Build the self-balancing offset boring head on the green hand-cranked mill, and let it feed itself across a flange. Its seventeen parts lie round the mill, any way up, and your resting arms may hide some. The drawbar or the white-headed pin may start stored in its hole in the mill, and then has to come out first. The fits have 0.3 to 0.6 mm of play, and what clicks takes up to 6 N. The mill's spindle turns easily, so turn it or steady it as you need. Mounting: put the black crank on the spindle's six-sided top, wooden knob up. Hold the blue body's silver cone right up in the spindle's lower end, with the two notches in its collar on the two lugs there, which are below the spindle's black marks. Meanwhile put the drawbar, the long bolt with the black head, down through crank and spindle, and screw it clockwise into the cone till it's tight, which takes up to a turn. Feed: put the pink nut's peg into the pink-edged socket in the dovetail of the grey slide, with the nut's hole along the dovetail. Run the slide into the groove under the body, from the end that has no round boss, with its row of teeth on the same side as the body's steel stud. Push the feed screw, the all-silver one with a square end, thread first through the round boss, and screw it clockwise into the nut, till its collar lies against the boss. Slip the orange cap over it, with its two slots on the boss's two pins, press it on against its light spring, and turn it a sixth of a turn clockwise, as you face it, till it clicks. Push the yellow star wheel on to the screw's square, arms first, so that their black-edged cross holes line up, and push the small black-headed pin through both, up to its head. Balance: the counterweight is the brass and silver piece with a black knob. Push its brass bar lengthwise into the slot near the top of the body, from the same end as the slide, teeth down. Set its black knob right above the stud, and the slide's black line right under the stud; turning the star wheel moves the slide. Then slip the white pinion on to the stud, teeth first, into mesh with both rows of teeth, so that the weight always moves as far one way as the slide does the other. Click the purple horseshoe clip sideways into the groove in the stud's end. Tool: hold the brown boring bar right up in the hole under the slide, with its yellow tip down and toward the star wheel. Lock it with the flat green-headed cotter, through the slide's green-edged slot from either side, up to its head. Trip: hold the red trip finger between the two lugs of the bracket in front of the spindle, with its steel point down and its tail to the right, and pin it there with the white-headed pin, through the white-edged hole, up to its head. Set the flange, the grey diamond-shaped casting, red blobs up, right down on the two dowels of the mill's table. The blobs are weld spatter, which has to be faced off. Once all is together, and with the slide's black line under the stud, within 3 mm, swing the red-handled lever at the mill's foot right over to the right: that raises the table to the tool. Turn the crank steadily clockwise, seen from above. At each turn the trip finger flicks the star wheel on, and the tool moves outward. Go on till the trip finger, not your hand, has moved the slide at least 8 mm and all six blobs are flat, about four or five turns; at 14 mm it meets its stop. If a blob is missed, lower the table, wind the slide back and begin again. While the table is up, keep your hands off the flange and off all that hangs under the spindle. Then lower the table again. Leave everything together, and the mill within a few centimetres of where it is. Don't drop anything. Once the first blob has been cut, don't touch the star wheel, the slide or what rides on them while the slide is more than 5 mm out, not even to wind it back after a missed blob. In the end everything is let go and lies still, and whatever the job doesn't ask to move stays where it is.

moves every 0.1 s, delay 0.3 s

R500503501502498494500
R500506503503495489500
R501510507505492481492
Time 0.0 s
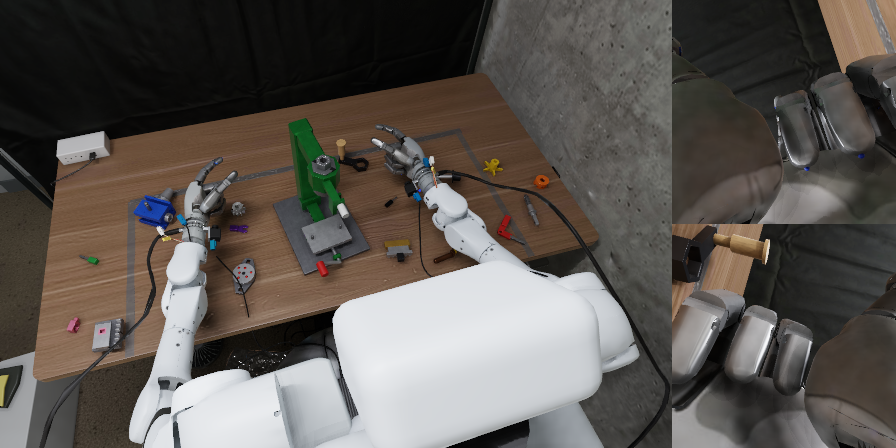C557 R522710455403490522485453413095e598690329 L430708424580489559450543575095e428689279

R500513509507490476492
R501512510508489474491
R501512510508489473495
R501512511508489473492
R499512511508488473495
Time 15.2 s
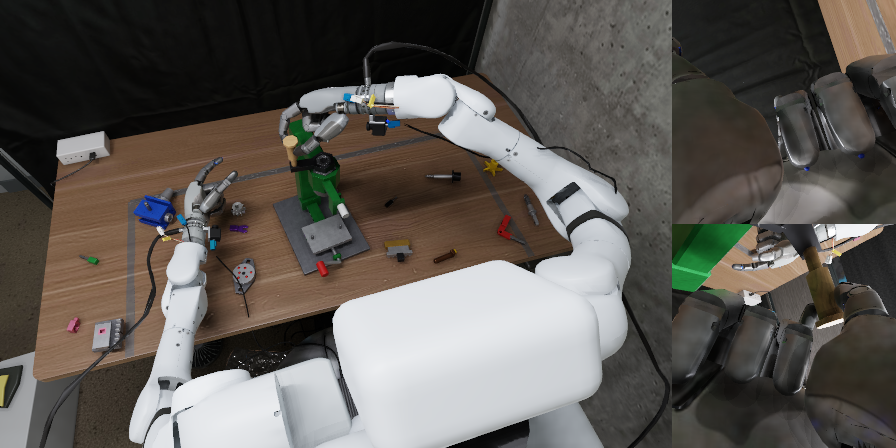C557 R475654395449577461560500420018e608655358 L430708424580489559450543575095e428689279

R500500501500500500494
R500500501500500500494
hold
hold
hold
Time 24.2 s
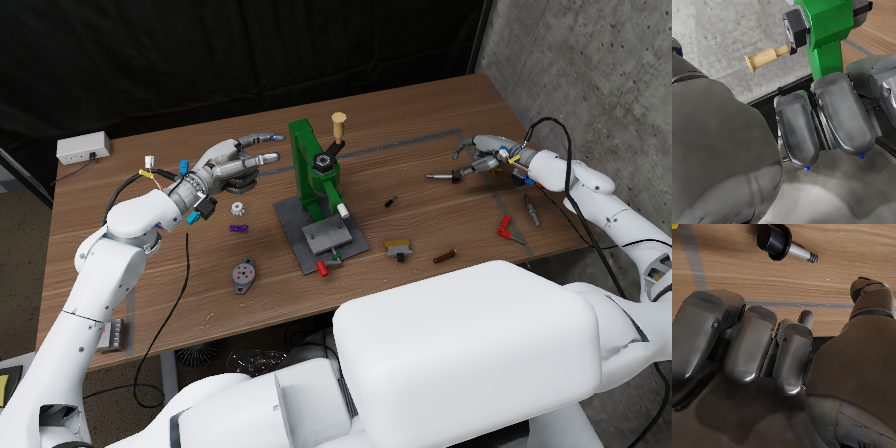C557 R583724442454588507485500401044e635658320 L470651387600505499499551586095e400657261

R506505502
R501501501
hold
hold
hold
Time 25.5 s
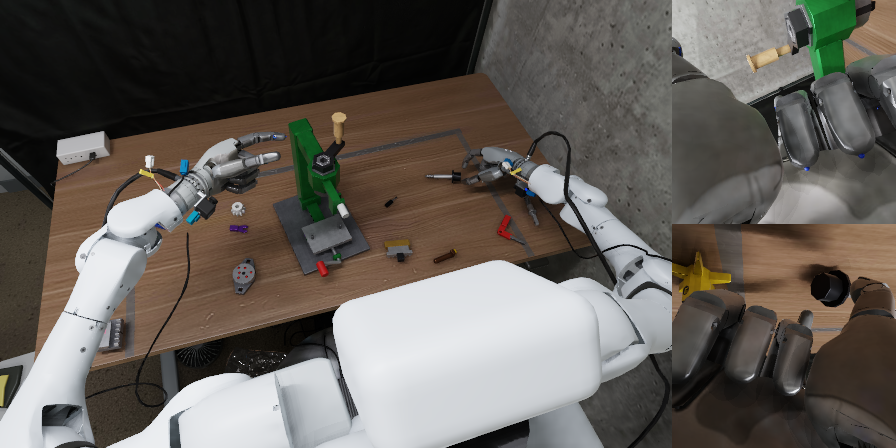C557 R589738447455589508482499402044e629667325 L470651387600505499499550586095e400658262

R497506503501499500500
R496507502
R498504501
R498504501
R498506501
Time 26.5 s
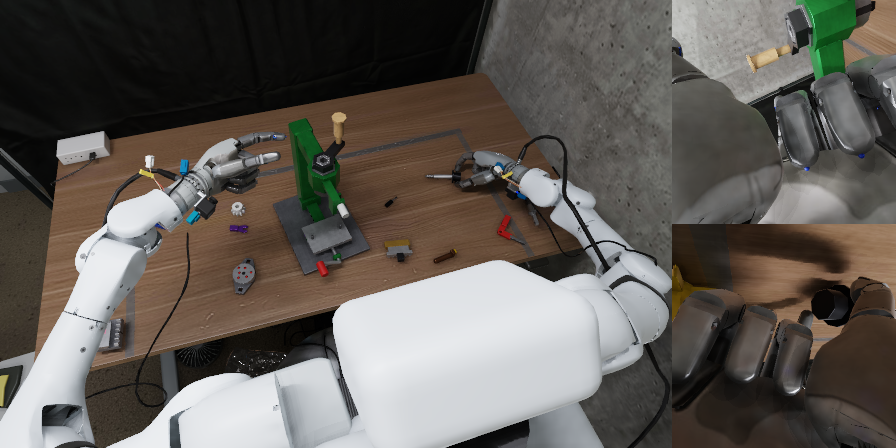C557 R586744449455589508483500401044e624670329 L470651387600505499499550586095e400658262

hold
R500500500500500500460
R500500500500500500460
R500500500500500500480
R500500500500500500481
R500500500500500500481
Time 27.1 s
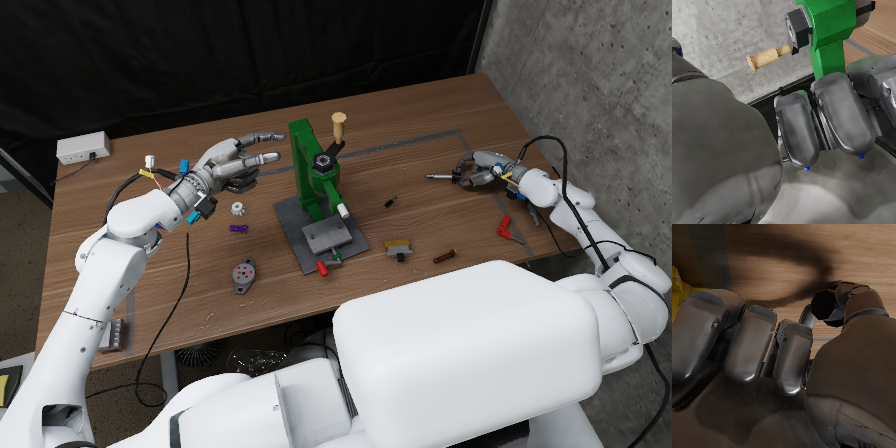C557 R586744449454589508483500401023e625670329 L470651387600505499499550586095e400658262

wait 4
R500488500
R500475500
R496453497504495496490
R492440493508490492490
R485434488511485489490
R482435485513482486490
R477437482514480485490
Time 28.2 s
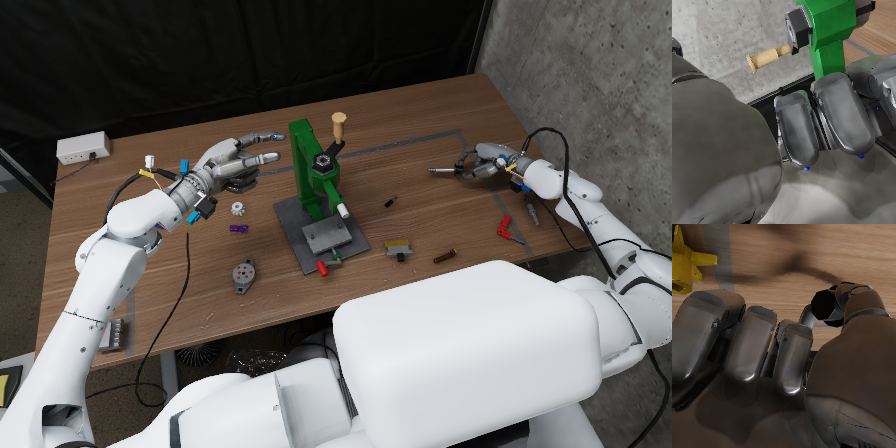C557 R585729448458591509489505401023e630663326 L470651387600505499499550586095e400658262

R475437481514480485490e512472491
R471440479514480485490e508484490
R469438480515480486490
R465437480516479485490
R463440479516479485490e500492504
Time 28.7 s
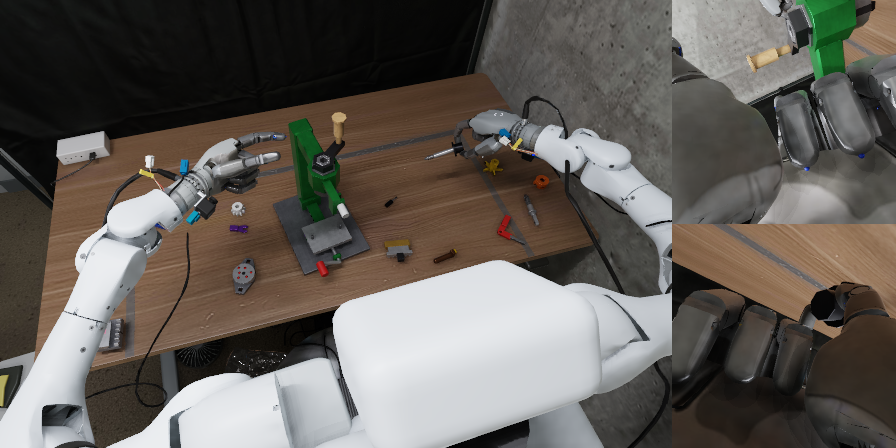C557 R574699440478595520526526407023e638647322 L470651387600505499499550586095e400658262

R459443478516479485490e498496508
R455442479517479486490
R452443478517479486490
R451449476516479485490
R449456475516479484490e492470525
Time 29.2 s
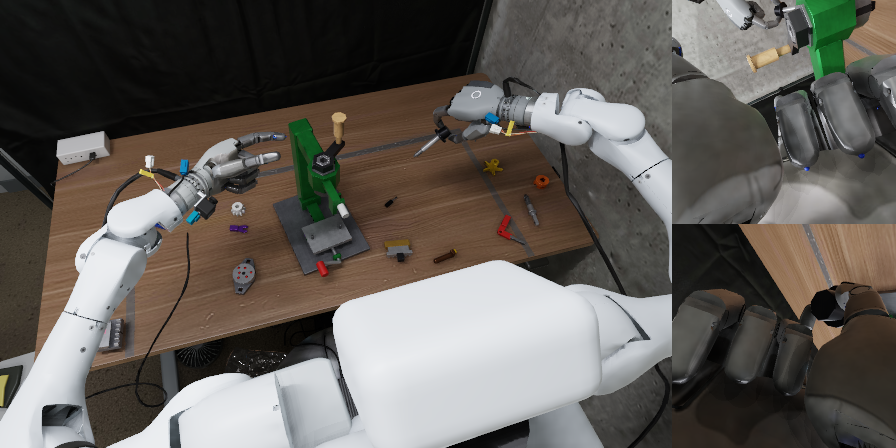C557 R554670428493591542567535435023e639639325 L470651387600505499499550586095e400658262

R448460474516479483490e487489535
R442459473517478483490
R429451468520474482490e461517569
R416447462523471479490e445515583
R405444458525467478490e430502590
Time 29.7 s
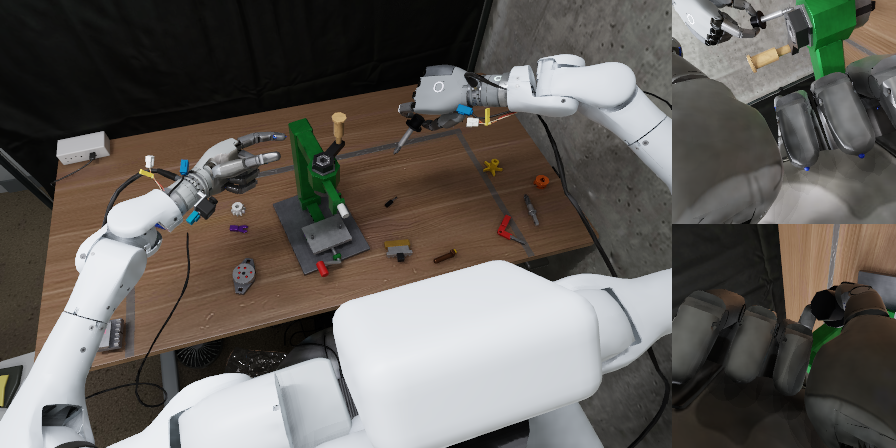C557 R536657418499583556588528461023e633631337 L470651387600505499499550586095e400658262

R401445456526467478490e421485588
R403449457526468479490e416470579
R420462464521476484490e429469557
R442477473513485491490
R465494486505494496490
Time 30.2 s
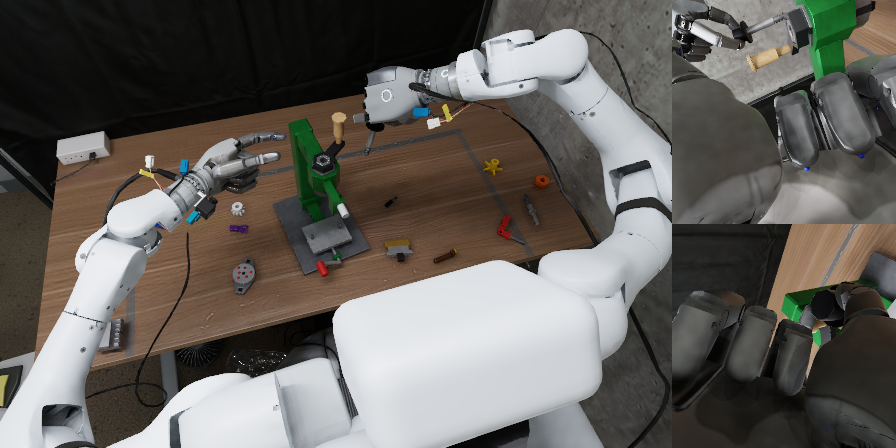C557 R508645406495568573599510497023e617634357 L470651387600505499499550586095e400658262

R475503493
R486503497
R495501498
hold
hold
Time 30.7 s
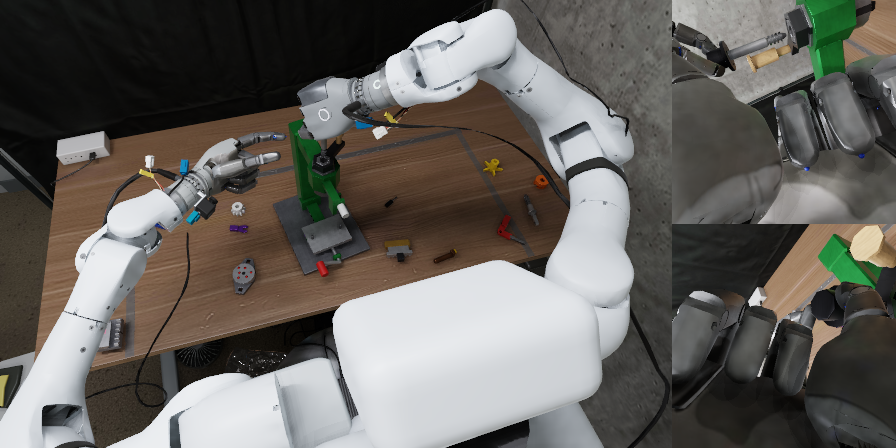C557 R489641398490561579599502511023e598628371 L470651387600505499499550586095e400658262

R500500501500495499490
R500501500501489498490
R501502502501491498490
R501503502500495499490
R500504501
R500506500e505498498
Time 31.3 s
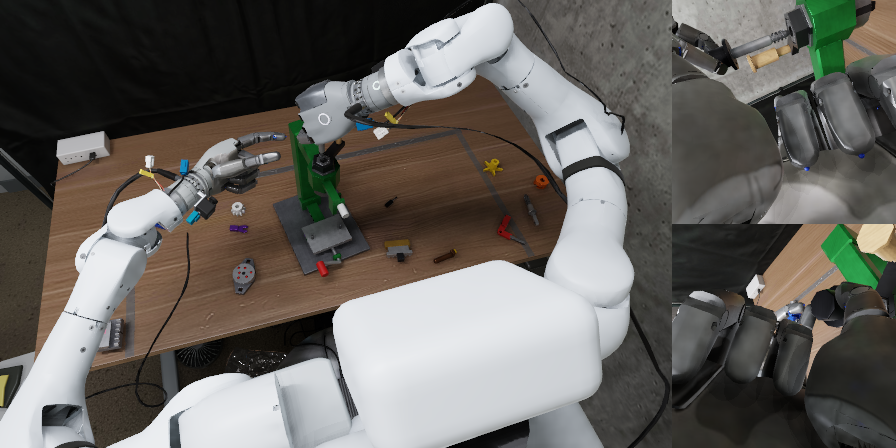C557 R489641398484560578598499521023e598628371 L470651387600505499499550586095e400658262

R500506500e506498498
R502506500
R501507500
R500508501
R500508501
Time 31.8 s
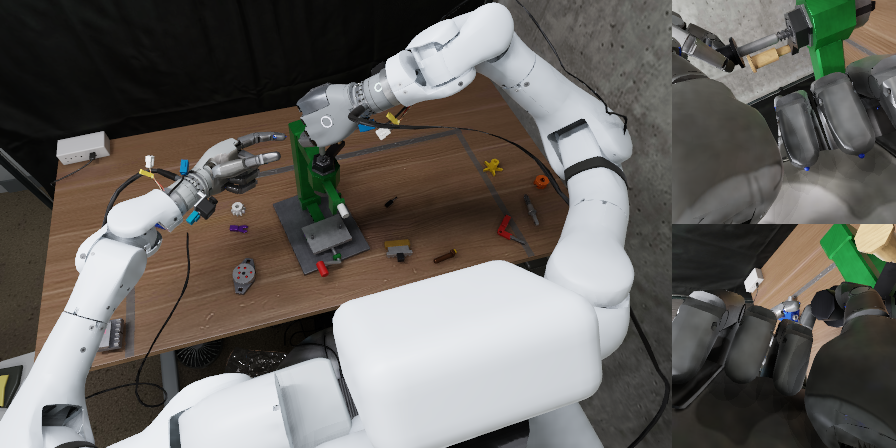C557 R489643398482560578597499523023e598628371 L470651387600505499499550586095e400658262

R500508499
R500507499e506498498
R500507499e506497498
R500507499
R500507499
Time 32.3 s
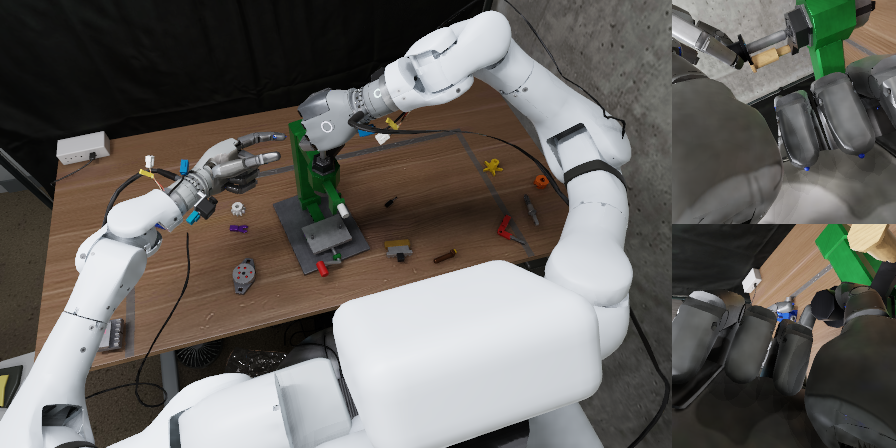C557 R489647398482560578597499523023e599630370 L470651387600505499499550586095e400658262

R500507499
R500507499
R500507500
R500507500
R500507499e505499498
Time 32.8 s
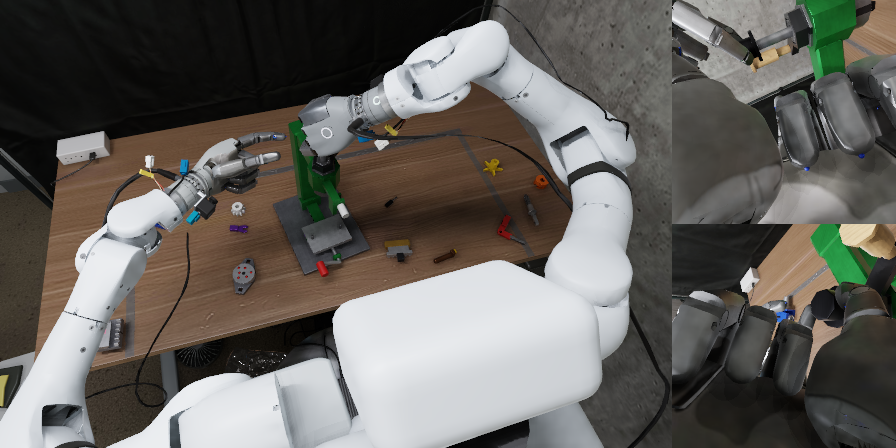C557 R489650398482560578597499523023e601630369 L470651387600505499499550586095e400658262

R500508499e506498498
R500507499
R500507499
R500508499
R500507499
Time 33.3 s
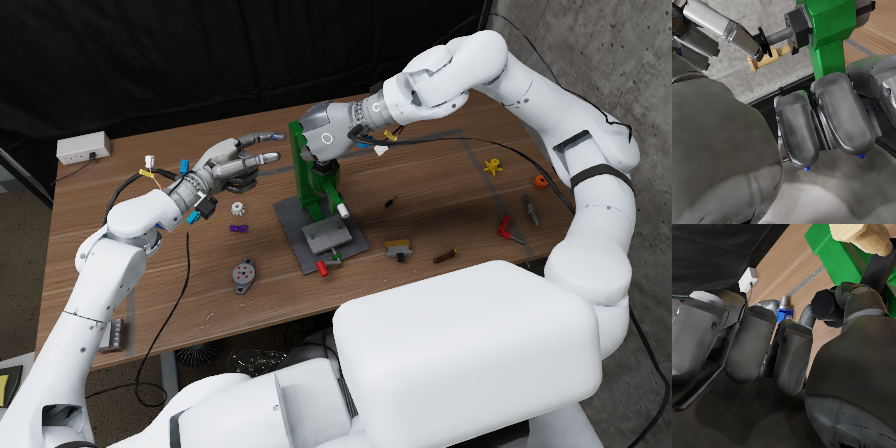C557 R489653398482560578597499523023e602631369 L470651387600505499499550586095e400658262

R500508499
R500509500
R500510500
R500500500
R500500500
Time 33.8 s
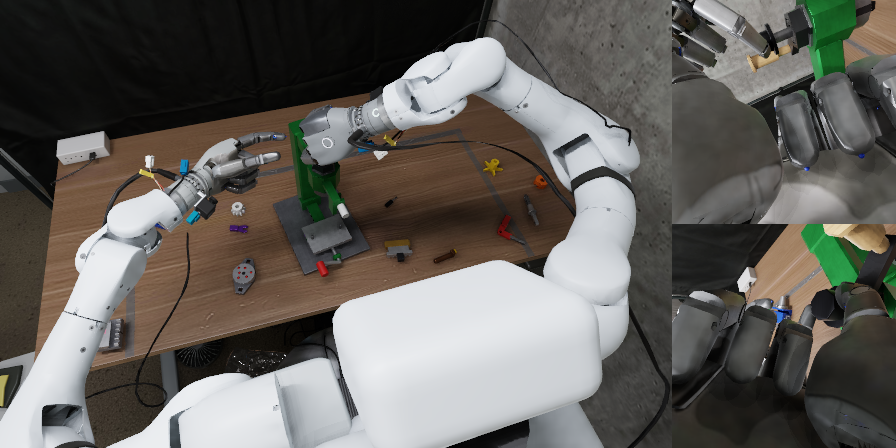C557 R489656398482560578597499523023e603633368 L470651387600505499499550586095e400658262

hold
hold
hold
R500504500
R500508500
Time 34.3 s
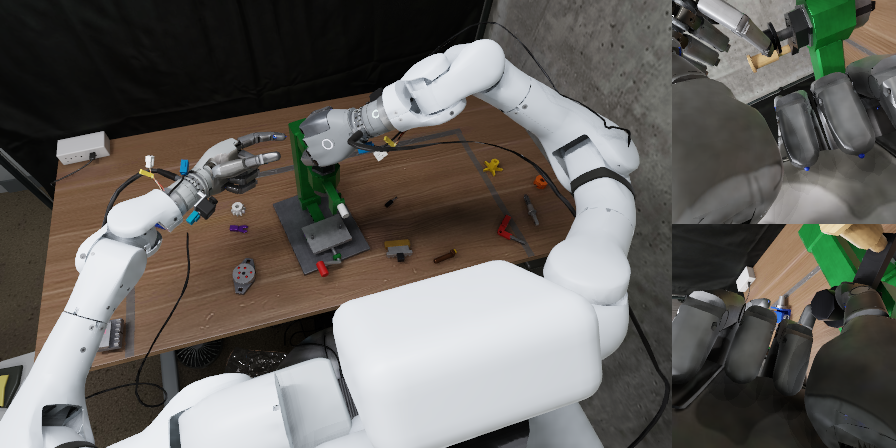C557 R489656398482560578597499523023e603633368 L470651387600505499499550586095e400658262

R500510500
R500500500
R500500500
hold
hold
hold
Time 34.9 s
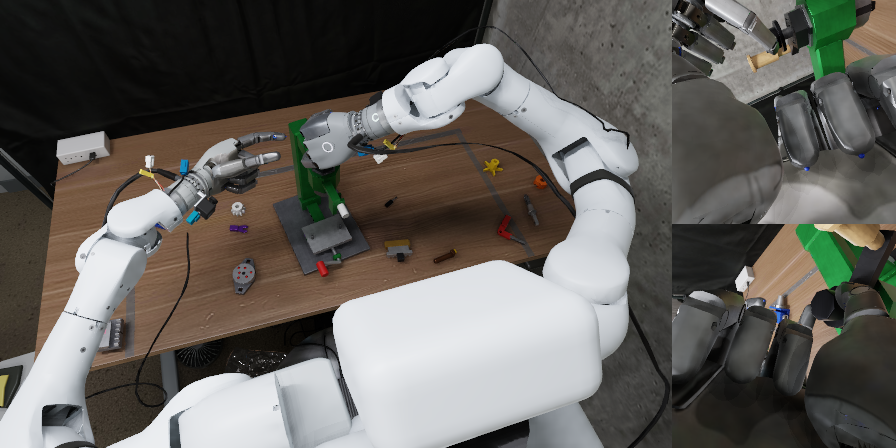C557 R489657398482560578597499523023e603634368 L470651387600505499499550586095e400658262

R500504500
R501508499
R501510499
R501510499
R500506499
R501505499
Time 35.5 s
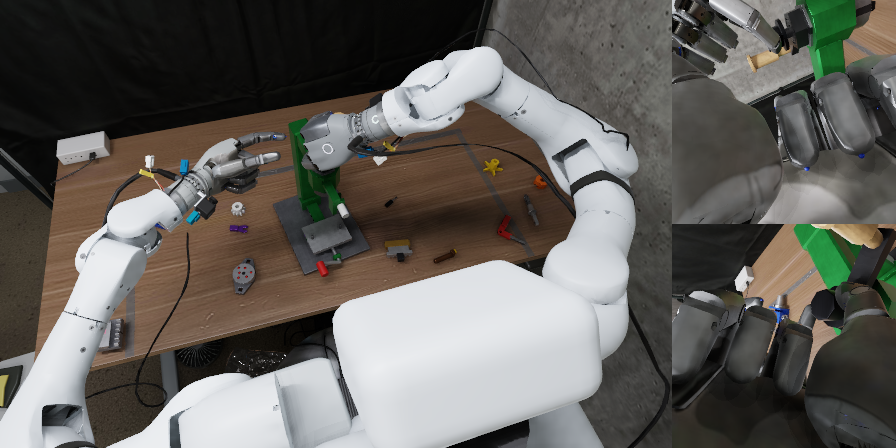C557 R490660398482560578597499523023e603635367 L470651387600505499499550586095e400658262

R501505499
R501507498499499499490
R501509498e503497499
R502510498e503497499
R500500500500500500490
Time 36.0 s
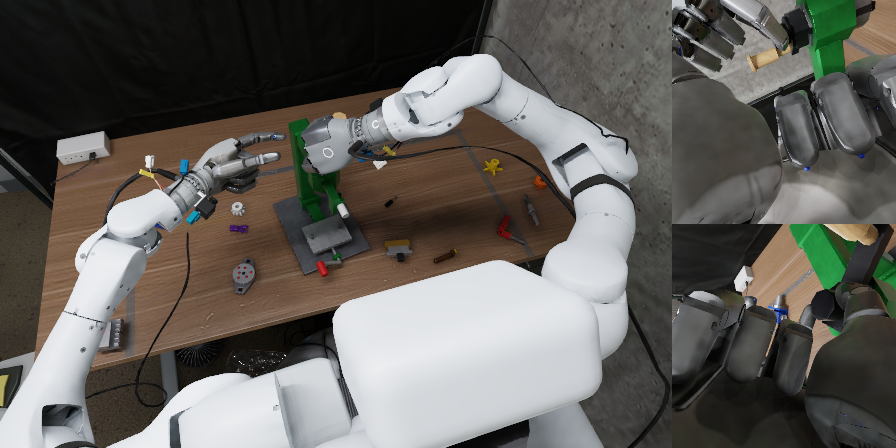C557 R489661398482560578597500523023e604636367 L470651387600505499499550586095e400658262

hold
hold
hold
hold
hold
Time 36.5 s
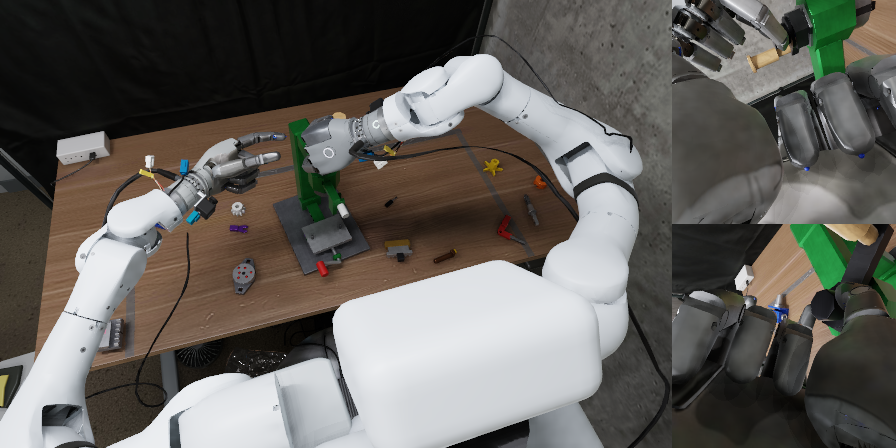C557 R489661398481560578597500524023e605635367 L470651387600505499499550586095e400658262

R501501500
R501501500500500500521
R501501500500500500521
R501501500500500500516
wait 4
R500499500496497498500
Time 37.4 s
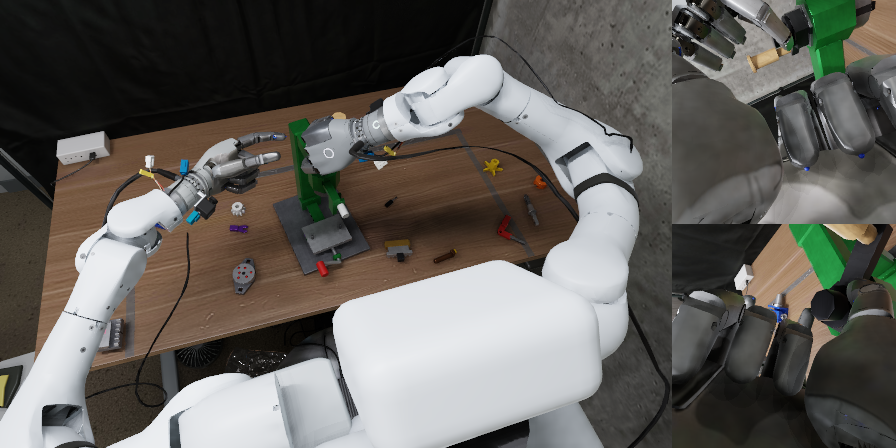C557 R490661398481560578597500524038e603634367 L470651387600505499499550586095e400658262

R500498500491493497500
R499495503485489495500
R500495504481486493500
R499494506484489494500e470468514
R498494507488493496500e483459508
R500495505495497497500
R502497503
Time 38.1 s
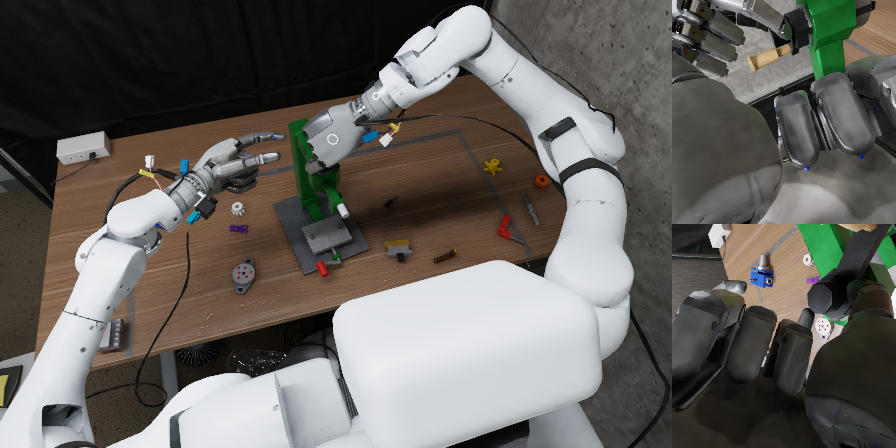C557 R489661397474579555591500543038e596628372 L470651387600505499499550586095e400658262

hold
hold
hold
hold
L491507503498498504500
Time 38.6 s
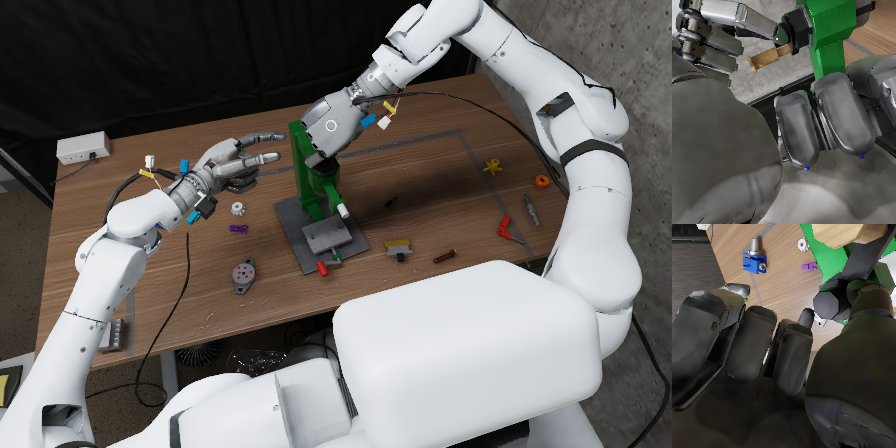C557 R490660398474582551589500545038e592619373 L470651387600505499499550586095e400657262

L482513506496497508500
L467523513494495515500
L457530517493494520500
L452535519491493522500e493484513
L451536519490493523500e495489518
L452533520491493522500
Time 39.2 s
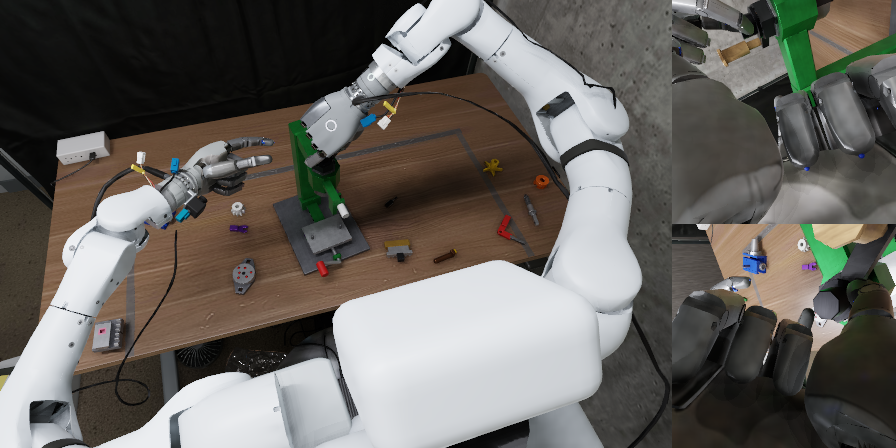C557 R490660398474582551589500545038e592619373 L459659391597523503484555582095e398652264

L453532520492493522500
L452534520491493522500
L454535519490493522500
L455534520490493521500e502501533
L457535520491494521500e504502535
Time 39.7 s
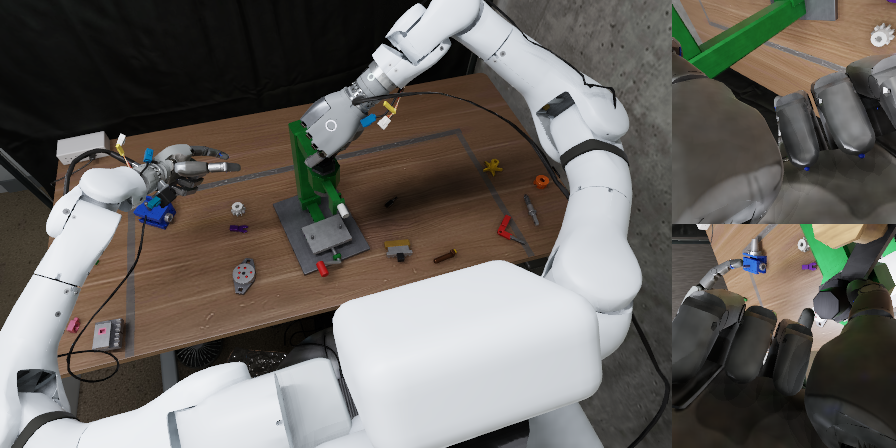C557 R490660398474582551589500545038e592619373 L434679400579561508451554568095e396646273

L457536520491494521500
L457538519490494521500
L457538519489493522500
L457539518489493522500
L457539518490494522500
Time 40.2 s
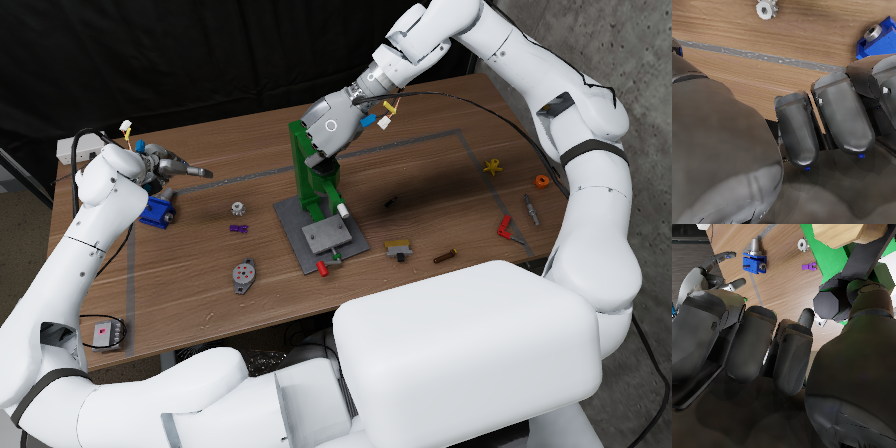C557 R490660398474582551589500545038e592619373 L409696410548588504425539553095e398645290

L455541518490493522500
L456540516490493521500
L457539515490493521500
L465529512492495516500
L475522508494496512500
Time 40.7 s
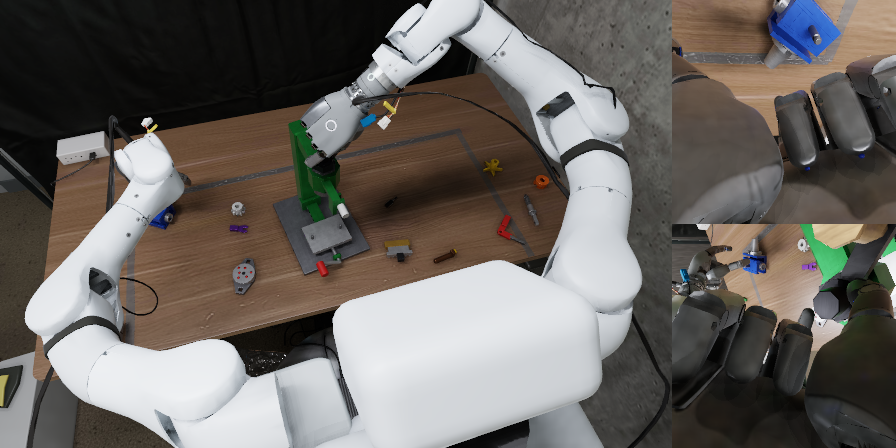C557 R490660398474582551589500545038e592619373 L387715420511599492409513539095e407646309

L484510504497498506500
L494504500
L497500499
L498500499
L498500499
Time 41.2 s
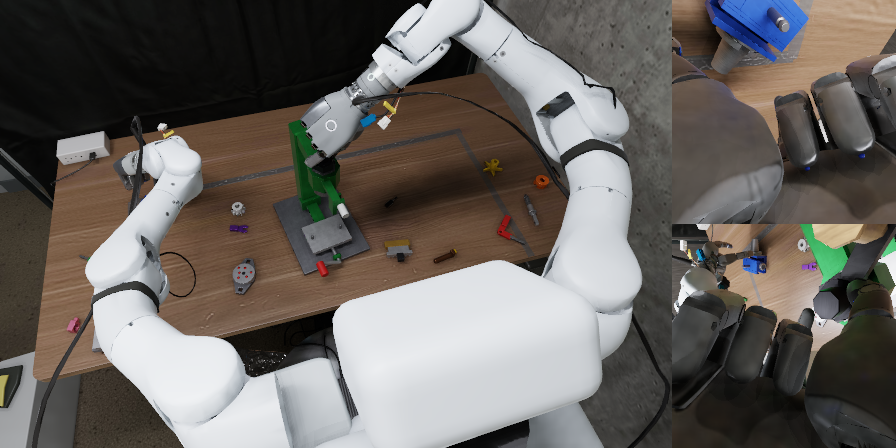C557 R490660398474582551589500545038e592619373 L377724424495599484406500533095e418648322

L498500499
L498501499
L499501499
hold
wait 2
L496509498496499502500
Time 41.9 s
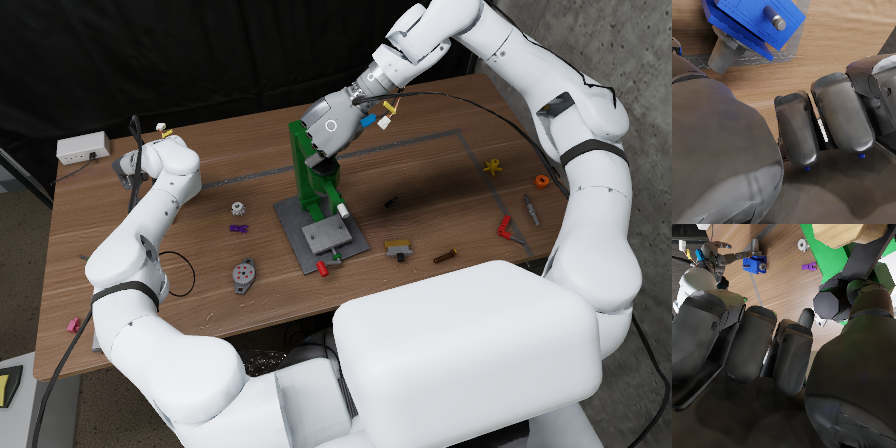C557 R490660398474582551589500545038e592619373 L377723424495599484406500533095e420648324

L493518496492499503500
L492522496490499503500
L491520496491499503500
L493512497494499502500
L495509496497499502500
L495509497
L498507498
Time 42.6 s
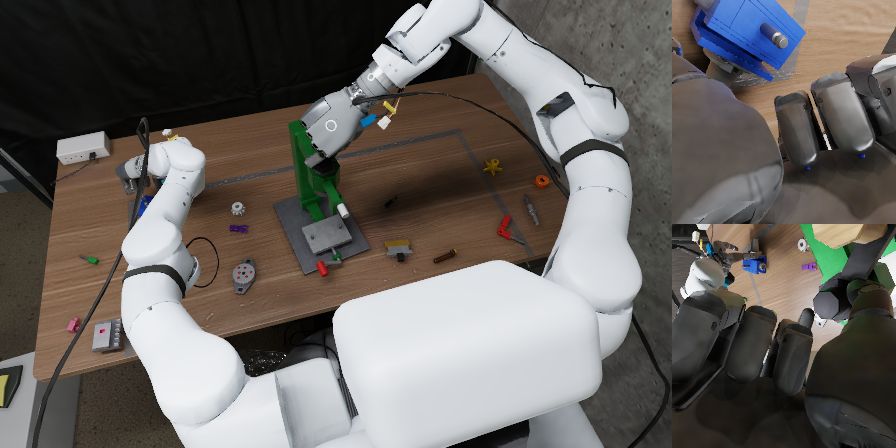C557 R490660398474582551589500545038e592619373 L374732422491595470405501532095e430649331

L500509496
L500508497
L499510497
L500507498
L501506498e500503499
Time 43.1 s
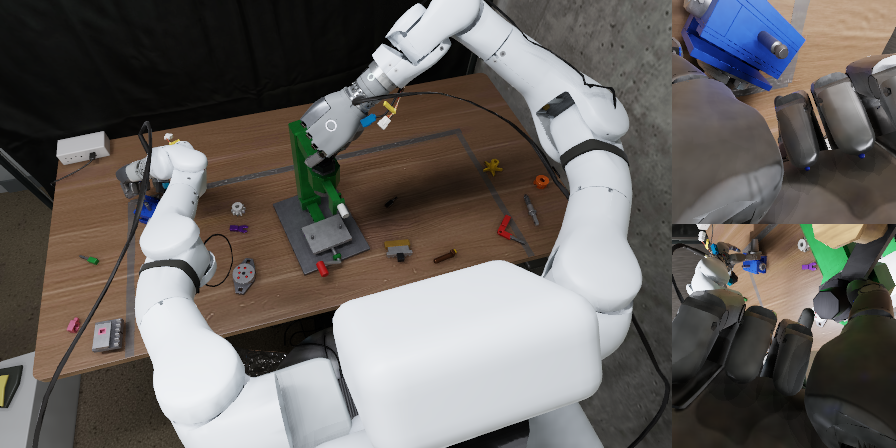C557 R490660398474582551589500545038e592619373 L372735421490595470405500532095e435650333

L500507497
L500509497
L500507498
L501504499
L501502500e497501498
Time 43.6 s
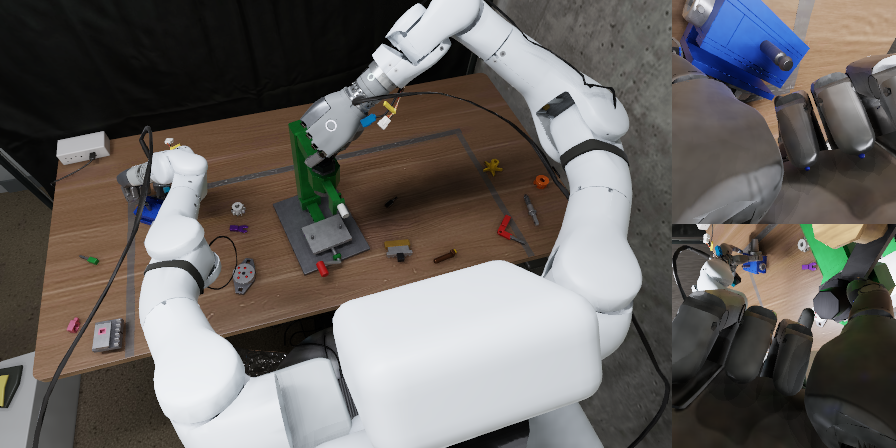C557 R490660398474582551589500545038e592619373 L372738420490595470405500532095e437651333

Le496501498
Le495501498
Le495501497
Le495501497
Le494501497
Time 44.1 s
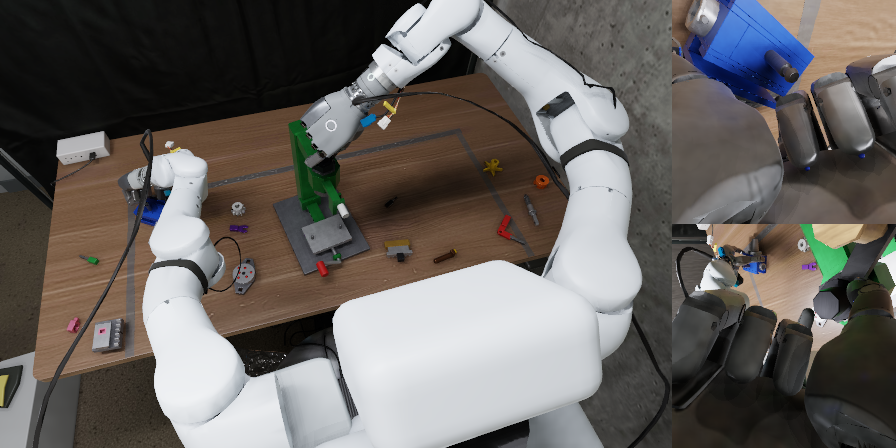C557 R490660398474582551589500545038e592619373 L372739419490595469405500531095e438651334

L501500501500500500460e495500498
L500499501500500500460e495500498
L499499501500501500460e493501497
L499499501501500500460e492501496
L499499501501500500460e493501496
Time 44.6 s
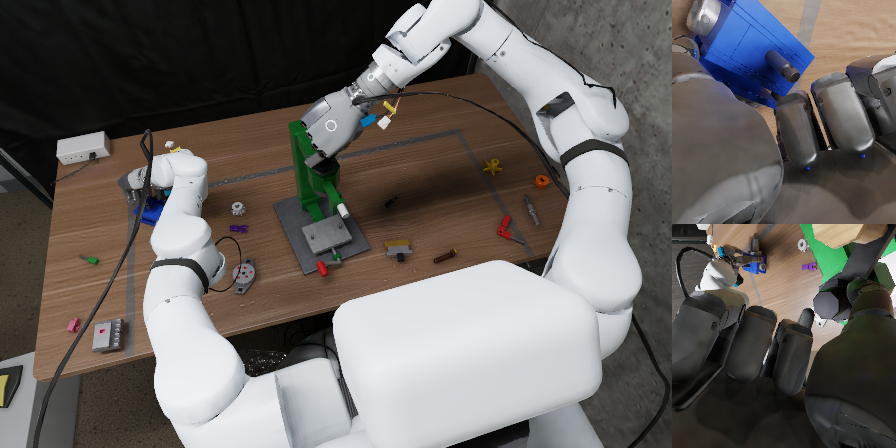C557 R490660398474582551589500545038e592619373 L372740419491595469405501531075e438651334

hold
hold
hold
hold
hold
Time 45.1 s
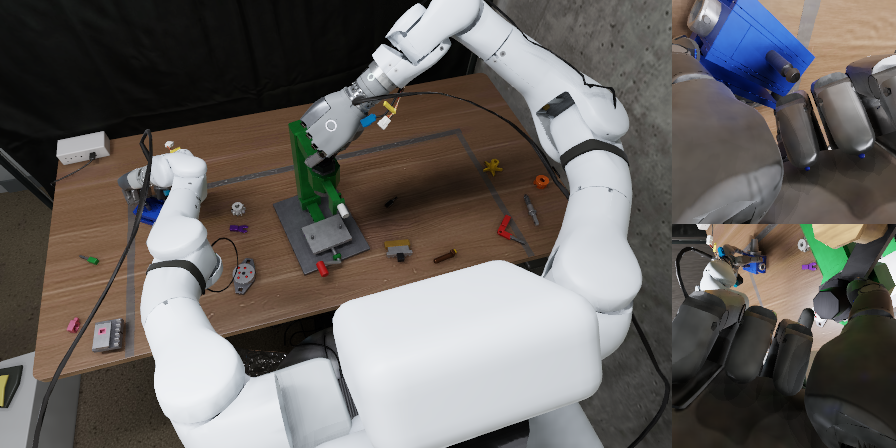C557 R490660398474582551589500545038e592619373 L372740420491595470405501532075e435651332

L500487500
L500474500
L511473501504503496490
L521478500507505494490
L536479492511508489490
L554482486516512483490
L565483482520514480490
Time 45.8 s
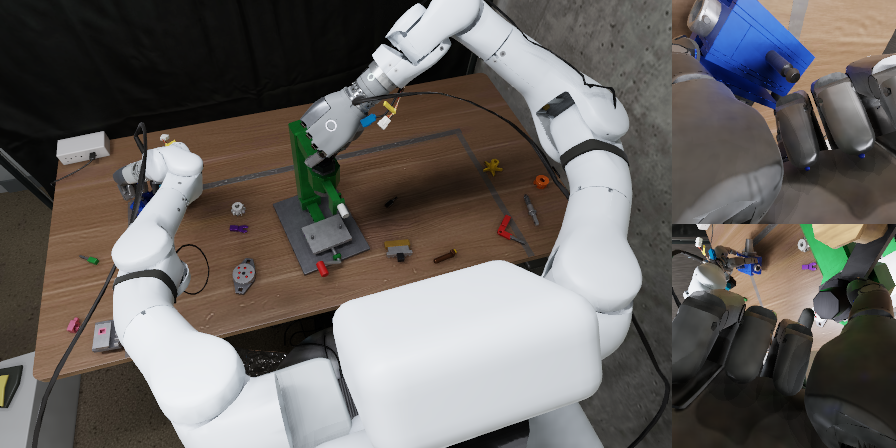C557 R490660398474582551589500545038e592619373 L375731419494596474406503533075e421649322

L572483479522514478490
L571485477522514478490
L567486478522514480490
L563487478521513480490
L563489477520513480490
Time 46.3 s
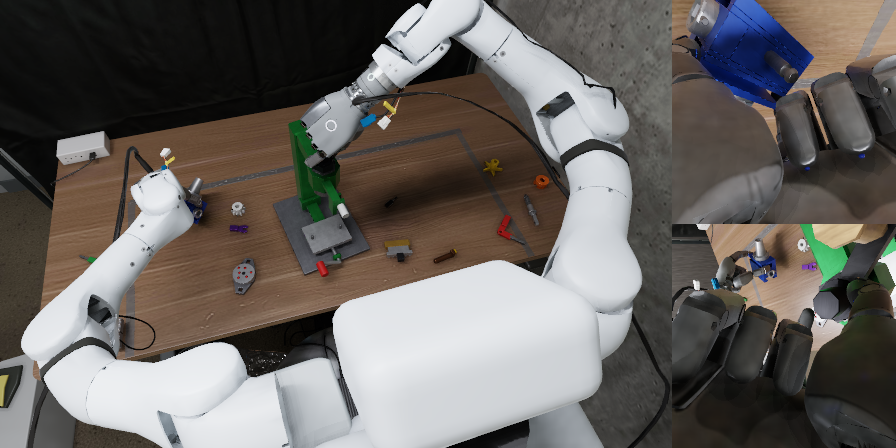C557 R490660398474582551589500545038e592619373 L405723411525597504419518556074e401651292

L563490477520513480490
L564492476519513480490
L565493475519513479490e510521472
L564493476519513479490e516533479
L563494477519512478490
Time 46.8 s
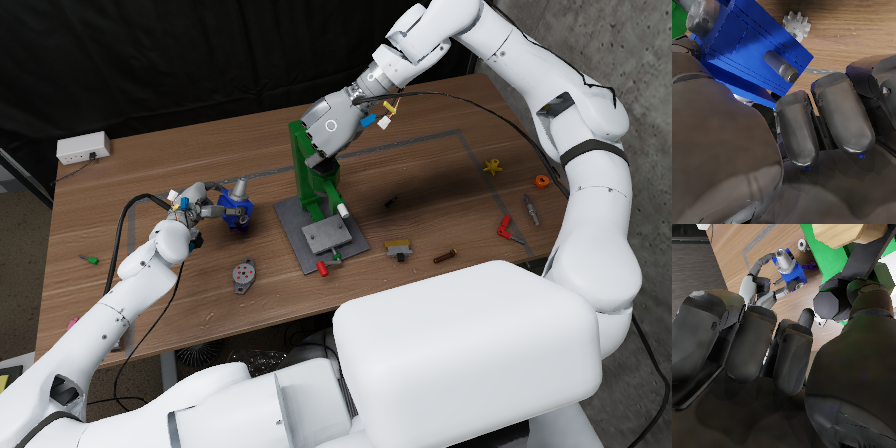C557 R490660398474582551589500545038e592619373 L437715402560576527442517579074e399656268

L559494480518511479490
L557494481517511480490
L545497491510507486490
L536499500505503492490
L529496508503501497490
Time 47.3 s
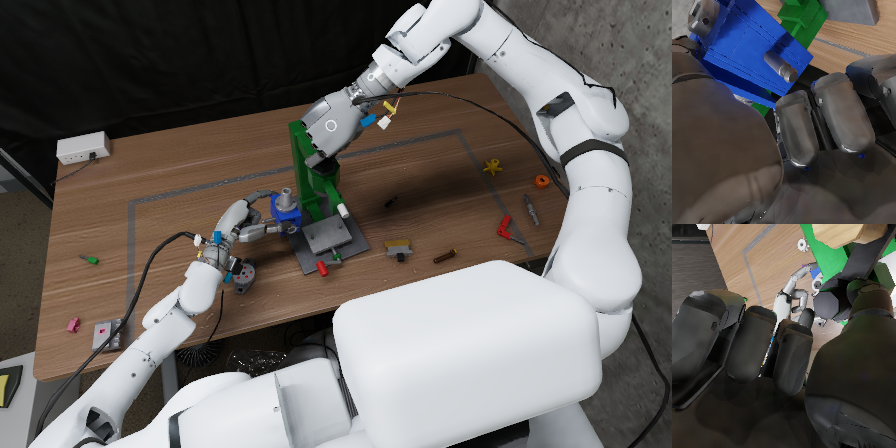C557 R490660398474582551589500545038e592619373 L470710391587538530467503594074e408671263

L530494510
L528494510
L528493509
L517494505
L508494502
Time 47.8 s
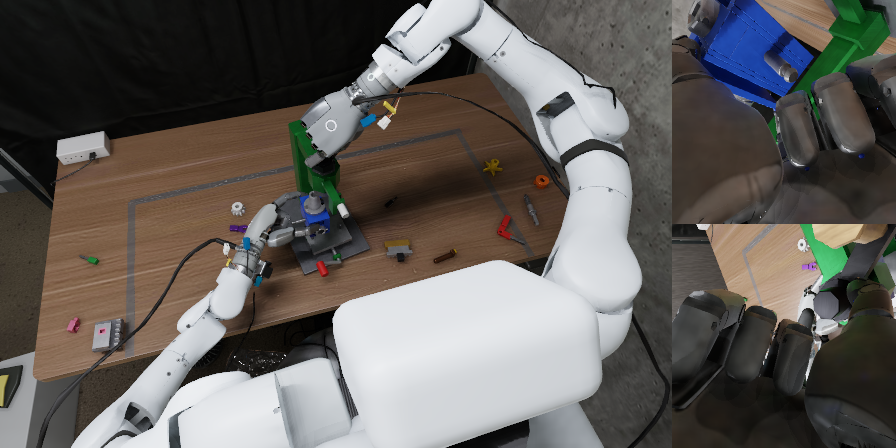C557 R490660398474582551589500545038e592619373 L483711394589534530468501595074e415679266

L502495501
L502495501
L502495501
L502495501
L502496500
L501498499
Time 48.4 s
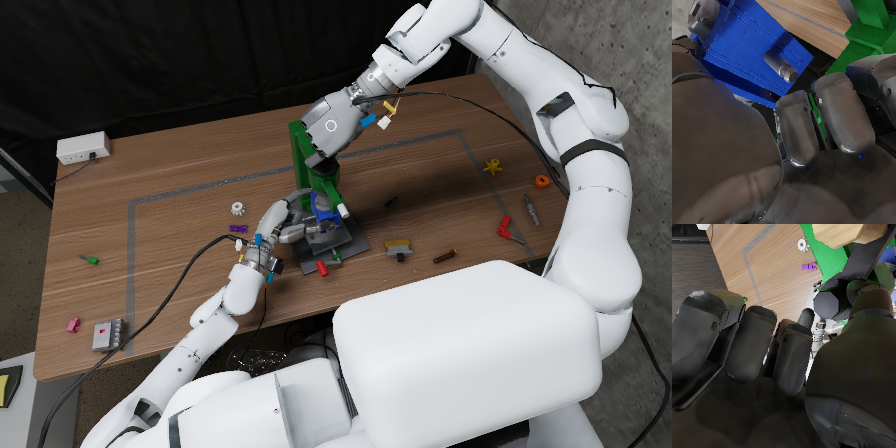C557 R490660398474582551589500545038e592619373 L487711395589534529468501595074e417681267

L501499499
hold
hold
hold
L500497500500499499490
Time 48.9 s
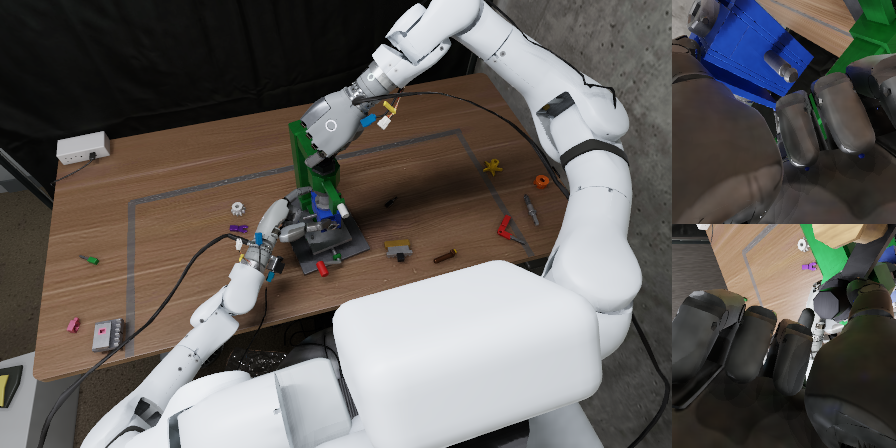C557 R490660398474582551589500545038e592619373 L487710395590533530468501595074e417681267

L499494500501499499490
L499493500
L497493501
L498494501
L498494500
L499493500
L499494500
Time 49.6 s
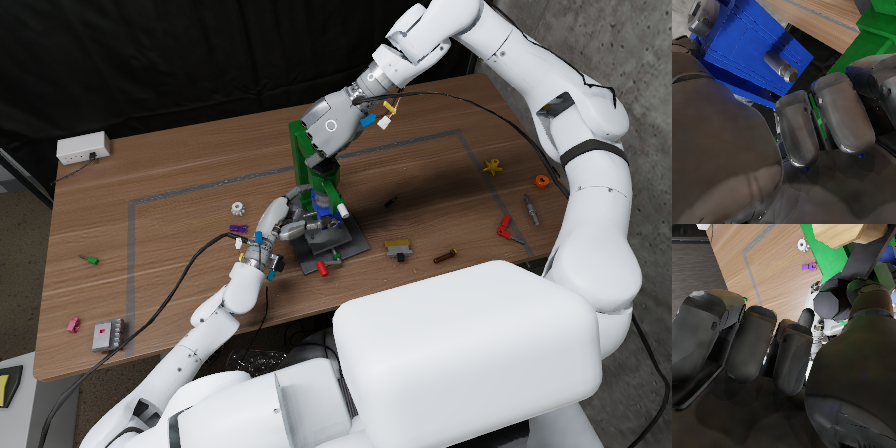C557 R490660398474582551589500545038e592619373 L487707395590532531468500595074e416681267

L499494500
L499494500
L499493500
L499493500
L499493500
